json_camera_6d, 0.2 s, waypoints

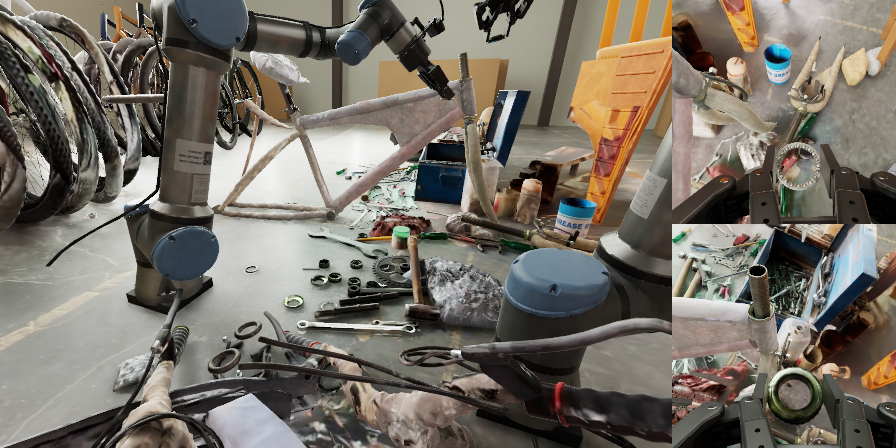R 417 -494 882, 20 42 89, 97 -20 -13, 44. L 306 -356 935, 71 65 28, 3 37 -93, 36. Camera 477, 0 -93 -38
{"right": {"position": [0.417, -0.494, 0.882], "rotation": [-0.124, -0.887, 0.445, 0.971, -0.201, -0.130], "gripper": 0.044}, "left": {"position": [0.306, -0.356, 0.935], "rotation": [0.703, -0.669, -0.242, 0.032, 0.370, -0.929], "gripper": 0.036}}

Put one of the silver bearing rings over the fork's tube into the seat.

{"right": {"position": [0.417, -0.494, 0.882], "rotation": [-0.124, -0.887, 0.446, 0.971, -0.201, -0.130], "gripper": 0.004}, "left": {"position": [0.296, -0.423, 0.947], "rotation": [0.667, -0.735, -0.122, 0.205, 0.339, -0.918], "gripper": 0.000}}
